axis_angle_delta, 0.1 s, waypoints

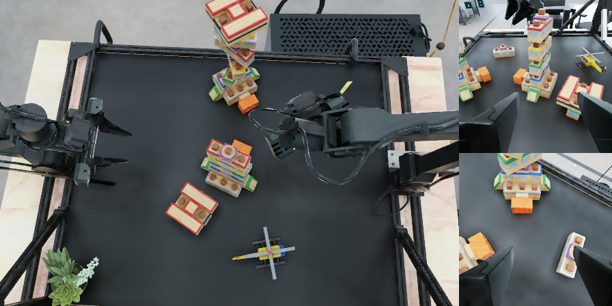R 94 -146 179, 55 30 -78, 54 -84 5, 57. L -1 234 201, -1 -94 -33, -100 1 1, 56. Camera -223 -13 959, 28 2 -96, 5 -100 0

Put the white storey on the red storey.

right position: 3.5 -2.2 -5.7; rotation: 0.16 -0.16 -0.97 13.1; gripper: 5.8
left position: 0.0 0.0 0.0; rotation: 0.89 0.01 -0.45 0.7; gripper: 5.7
